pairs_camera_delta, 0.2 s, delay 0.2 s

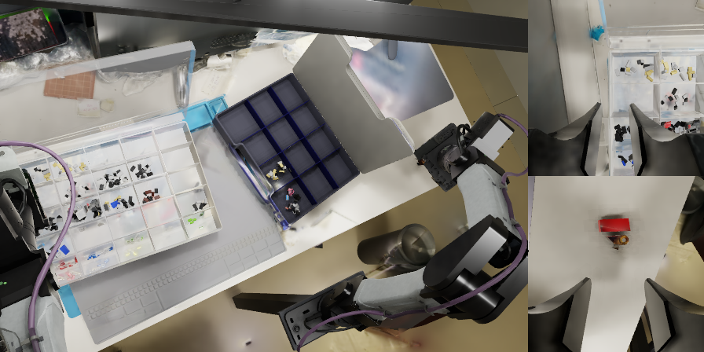R 372 -25 1052, 16 -13 98, 63 78 0, 56. L -405 36 756, -44 -55 71, 90 -26 35, 28. Camera 936, 28 -22 -93

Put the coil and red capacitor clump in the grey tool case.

R: position x=+30 y=-27 z=+12 rotation rx=+4.5 ry=+4.1 rz=-1.1 grip=+1 | L: position x=+0 y=+0 z=+0 rotation rx=+0.1 ry=+0.0 rz=+0.0 grip=+1
